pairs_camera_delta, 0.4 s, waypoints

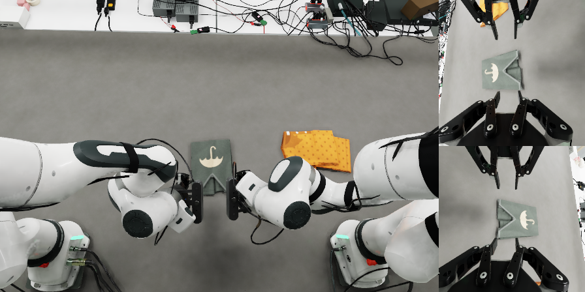R 59 143 925, -34 -4 94, -3 -100 -5, 49. L -105 150 923, 22 -6 97, 1 100 5, 50. Camera 1023, 3 -39 -92

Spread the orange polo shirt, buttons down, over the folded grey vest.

R: position x=+0 y=-7 z=-6 rotation rx=+1.0 ry=+0.2 rz=+0.2 grip=-1 | L: position x=+12 y=-8 z=-10 rotation rx=+0.5 ry=+1.4 rz=-0.5 grip=-1
